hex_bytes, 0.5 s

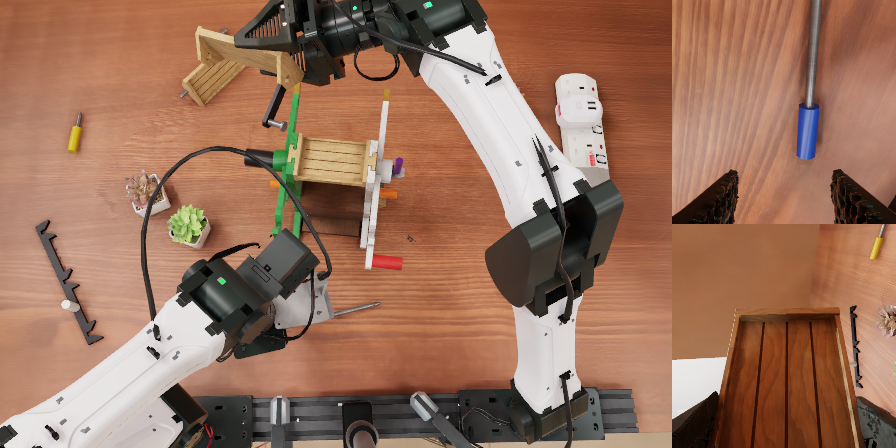R -96 559 379, -95 30 -10, 29 95 10, 62. L -113 794 111, -1 100 9, 22 9 -97, 42. Camera 880, -1 95 30, 100 1 0

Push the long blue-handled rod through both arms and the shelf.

800800800800800800C597F682E8A97C17CA7E08C7
